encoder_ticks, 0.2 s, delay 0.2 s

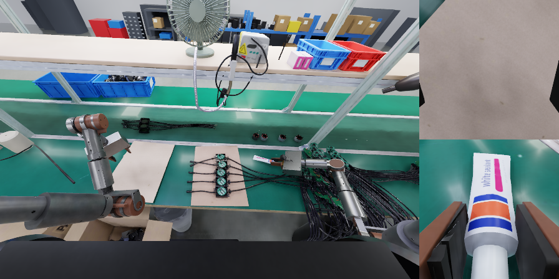R joints -98 60 118 -81 89 81 -85, 605 -420 33, 39 75 -53, 89 -46 0, 24. L joints -113 -107 75 -120 23 121 -24, 571 447 125, 26 0 -97, 59 -79 16, 72. Torso joints 547. Base. Head 0 49. Camera 150 0 720, 67 -3 -74, 0 -100 4
930,2735,3396,1123,3061,2968,1080,24,759,836,2903,681,2310,3430,1773,72,547,0,0,2048,2048,2602

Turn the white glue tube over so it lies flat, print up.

932,2732,3390,1123,3048,2966,1088,20,759,836,2903,681,2310,3430,1773,72,547,0,0,2048,2048,2602
